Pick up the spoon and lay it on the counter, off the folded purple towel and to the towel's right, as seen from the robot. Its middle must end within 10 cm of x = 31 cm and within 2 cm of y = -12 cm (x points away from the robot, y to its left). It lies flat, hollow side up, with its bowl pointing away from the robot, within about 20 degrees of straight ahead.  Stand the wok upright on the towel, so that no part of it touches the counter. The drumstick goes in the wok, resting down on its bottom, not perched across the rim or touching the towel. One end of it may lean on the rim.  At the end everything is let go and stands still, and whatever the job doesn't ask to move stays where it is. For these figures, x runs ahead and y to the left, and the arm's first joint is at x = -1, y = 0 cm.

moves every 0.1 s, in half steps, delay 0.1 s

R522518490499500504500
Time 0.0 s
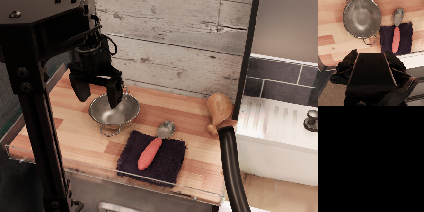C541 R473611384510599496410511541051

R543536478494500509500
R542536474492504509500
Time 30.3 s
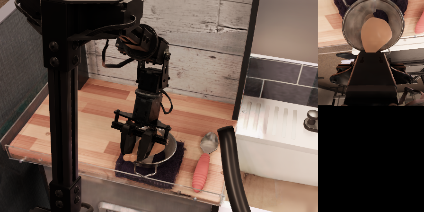C541 R488624364481587455410502544018

R495496503
R497496505
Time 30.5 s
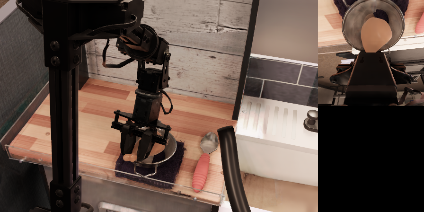C541 R488624364481587455410502544018

R497496505
R495498503
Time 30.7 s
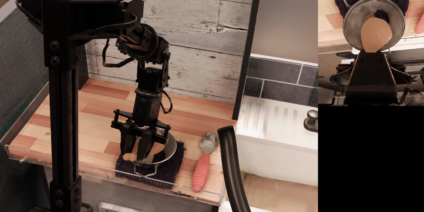C541 R488623365481587455410502543018

hold
hold
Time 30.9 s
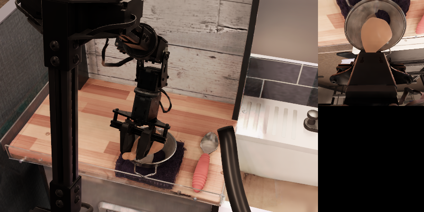C541 R487623365481587455410502543018

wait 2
R504502501489502506490
R506502501475504511490
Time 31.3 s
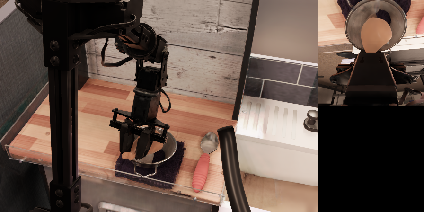C541 R487623365479586453409502542018

R505506503471504514490
R506506501471504514490
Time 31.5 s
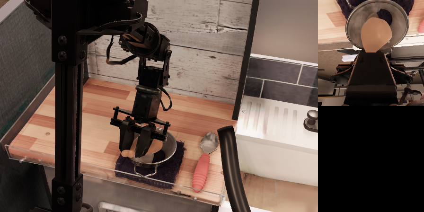C541 R487623365475579444409501542018

R504506501482502509514
R502506500493502503512
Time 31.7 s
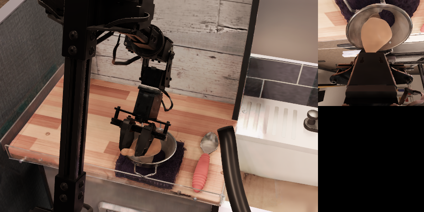C541 R487624366473573438409501542019

R504502499500502500509
hold
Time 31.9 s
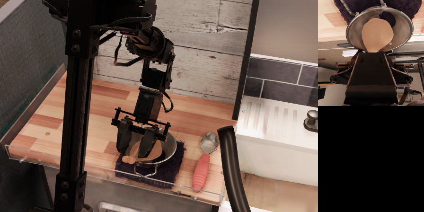C541 R487624366472573438409501542028

hold
hold
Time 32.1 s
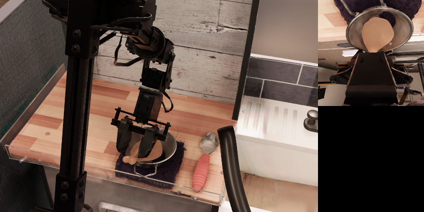C541 R487624366472573438409501542028

hold
hold
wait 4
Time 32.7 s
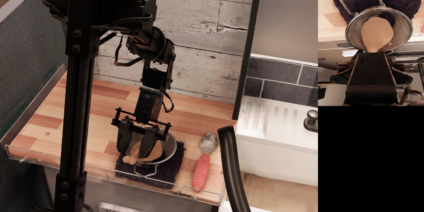C541 R487623365472573438409501542028

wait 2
R495468503505498497500
R492438509509496494500
R493432515522496490505
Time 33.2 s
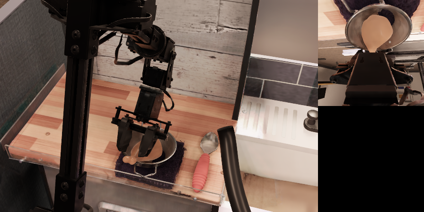C541 R487619365472574439409501542028

R494440519534498484505
R496446518534500482506
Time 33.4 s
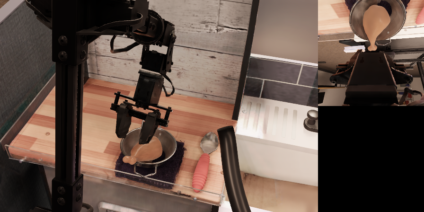C541 R487613367475581447410501543033

R494448519534498482500
R491470513520496490500
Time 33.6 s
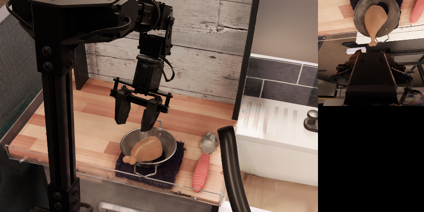C541 R488608369479588457410500544036

R491488506507496495500
R493498503
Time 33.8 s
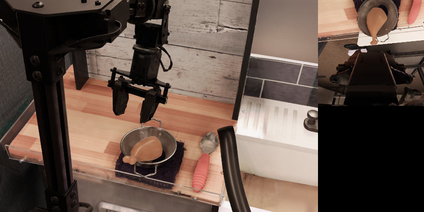C541 R487606369480589459410500543036

R493500503
R493500503
R494500501
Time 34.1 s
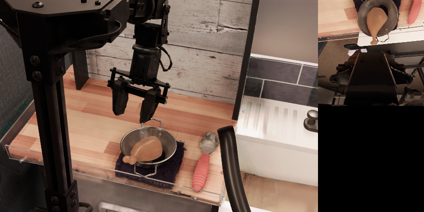C541 R487606369481589459410500543036

hold
hold
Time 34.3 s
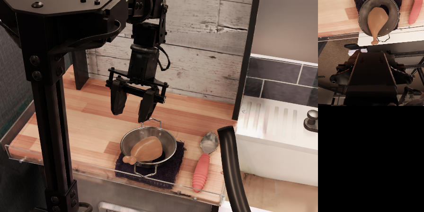C541 R487606370481589459410500543036

hold
hold
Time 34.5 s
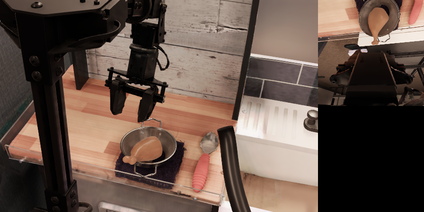C541 R486606370481589459409501542036

hold
hold
